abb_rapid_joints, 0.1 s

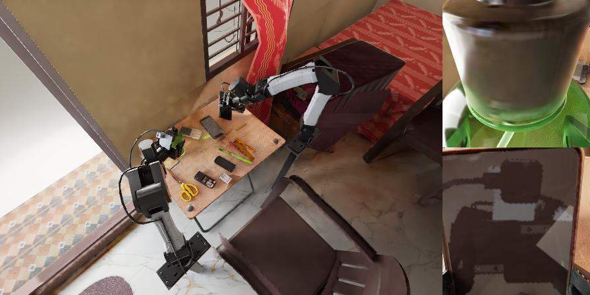R joints 36 91 58 -16 17 73, 368 -194 131, 68 14 -72, -47 -67 -57, 77. L joints -22 115 54 39 46 18, 396 105 108, 32 -91 -27, -95 -32 -3, 65. Camera -152 353 946, 38 -37 -85, -70 -71 0
T_ROB_R: MoveAbsJ [35.8,91.4,58.3,-15.7,16.6,73.5], vmax, fine, tool0;
T_ROB_R: g_MoveTo 76.7;
T_ROB_L: MoveAbsJ [-22.4,115.0,53.8,39.0,45.9,18.3], vmax, fine, tool0;
T_ROB_L: g_MoveTo 65.0;

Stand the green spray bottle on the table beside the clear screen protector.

T_ROB_R: MoveAbsJ [36.7,90.7,57.4,-12.6,19.1,75.8], vmax, fine, tool0;
T_ROB_R: g_MoveTo 36.4;
T_ROB_L: MoveAbsJ [-22.3,118.0,52.5,41.8,47.7,18.5], vmax, fine, tool0;
T_ROB_L: g_MoveTo 24.5;
